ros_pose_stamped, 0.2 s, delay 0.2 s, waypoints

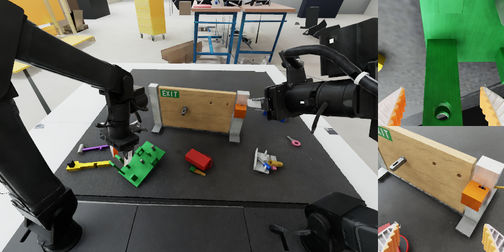R 236 -174 271, 79 36 -50, 42 -91 1, 60. L 212 220 71, -21 15 -97, -58 -82 0, 51. Camera -123 -2 487, 76 2 -65, 2 -100 0
right_pose: {position: {x: 0.2358, y: -0.1740, z: 0.2711}, orientation: {x: -0.846, y: -0.187, z: -0.489, w: 0.103}}
right_gripper: {position: 0.0598}
left_pose: {position: {x: 0.2118, y: 0.2197, z: 0.0705}, orientation: {x: -0.945, y: 0.301, z: 0.122, w: 0.038}}
left_gripper: {position: 0.0515}

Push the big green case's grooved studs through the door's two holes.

right_pose: {position: {x: 0.2358, y: -0.1742, z: 0.2706}, orientation: {x: -0.848, y: -0.187, z: -0.486, w: 0.101}}
right_gripper: {position: 0.0595}
left_pose: {position: {x: 0.2098, y: 0.2197, z: 0.0705}, orientation: {x: -0.946, y: 0.301, z: 0.118, w: 0.038}}
left_gripper: {position: 0.0474}
